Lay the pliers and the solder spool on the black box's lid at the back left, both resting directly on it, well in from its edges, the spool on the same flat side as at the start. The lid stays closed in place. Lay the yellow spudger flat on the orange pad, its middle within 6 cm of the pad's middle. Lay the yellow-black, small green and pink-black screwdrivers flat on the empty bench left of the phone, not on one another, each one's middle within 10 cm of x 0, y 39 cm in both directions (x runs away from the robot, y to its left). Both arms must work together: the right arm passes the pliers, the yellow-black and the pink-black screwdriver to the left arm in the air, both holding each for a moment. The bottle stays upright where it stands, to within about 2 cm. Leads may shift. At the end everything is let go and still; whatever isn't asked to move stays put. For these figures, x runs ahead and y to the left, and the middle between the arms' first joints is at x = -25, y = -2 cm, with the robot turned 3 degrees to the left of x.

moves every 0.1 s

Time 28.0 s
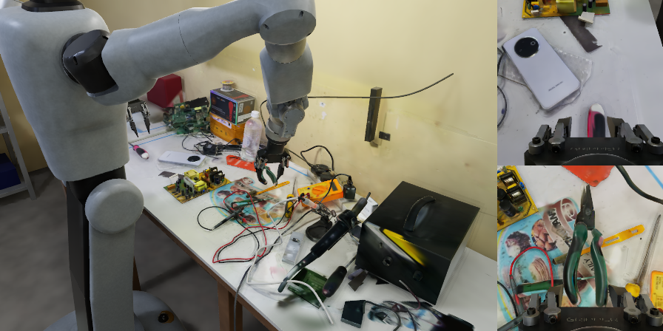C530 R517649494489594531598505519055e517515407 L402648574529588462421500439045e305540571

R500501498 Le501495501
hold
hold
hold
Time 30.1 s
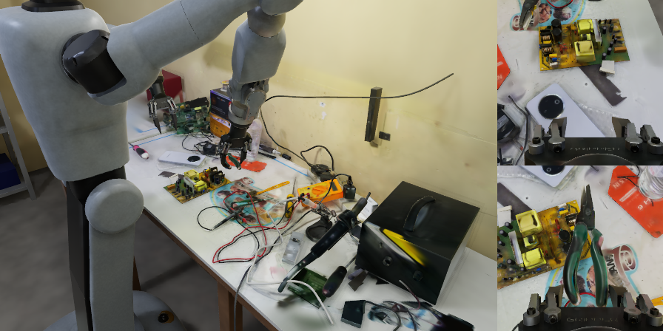C530 R488643510483594529593505536055e514506429 L431638560526588459416499445058e325547585

R482497523500497499490e493493531 L525491489
R482497522500497499490e491491533 L524490489500502500500
R482497523500496499490 L524491489e521513508
R483496525500497500490 L524491489500502500505e522513508
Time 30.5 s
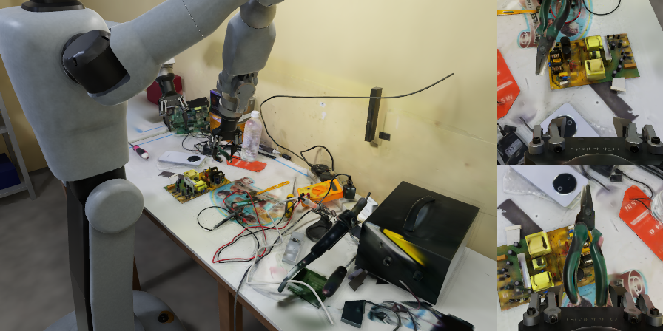C530 R480642519483594528592505540055e511504441 L441635556525588459415499448060e334551589

R482497525500497500490 L524492489500502500505
R483498523500497499490 L524492490500502500506
R482498522500497500490e491499525 L524491490500502500500
R486498517e492499520 L523491491500502500500
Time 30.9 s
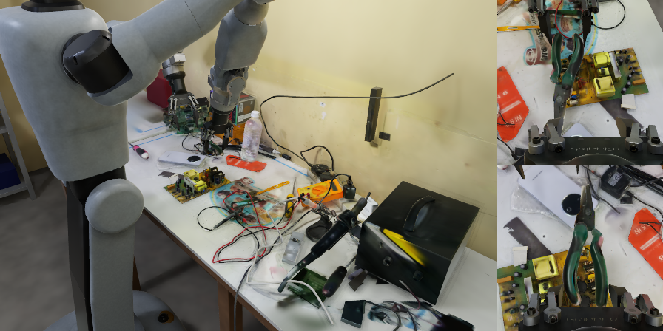C530 R473641527481594527590505543055e509504450 L451632551523588458413499450066e344554592

R492498513500498500490 L520492492
R495499509 L514495495
R495500507 L510496495500501500500
R495500506499499499490 L509496496
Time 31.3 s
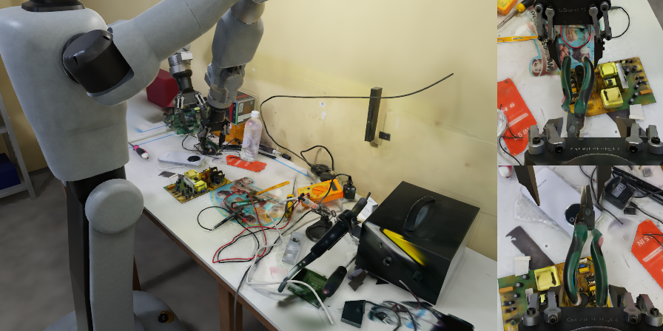C530 R470641531481594527589505545055e507504453 L457630549523587457412499452067e350555593

R497500504 L507497497
R497499504 L505498498
R497500504 L505498498
R496500505 L505497498500501500500e507492502
